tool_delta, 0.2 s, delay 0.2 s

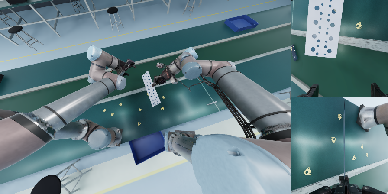R 44 553 331, -66 73 -19, -70 -69 -21, 2. L -132 545 465, 50 81 30, -73 58 -35, 88. Camera 778, -3 92 39, 100 3 0

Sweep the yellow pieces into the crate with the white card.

R500500500500500500499 L399589377476486483500
